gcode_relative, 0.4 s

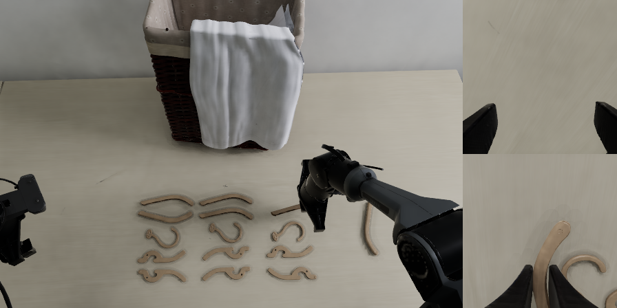R 296 -182 53, 1 2 -100, -100 -7 -1, 12. L 205 427 124, 2 2 -100, -84 -54 -2, 80. Camera -2 3 855, 48 -1 -88, 0 -100 1

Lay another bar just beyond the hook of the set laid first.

T1 G91 G1 X1.6 Y11.9 Z-14.7 A-0.3 B0.5 C-2.8 S0.0
T2 G91 G1 X0.0 Y0.0 Z0.0 A0.0 B0.0 C0.0 S80.2
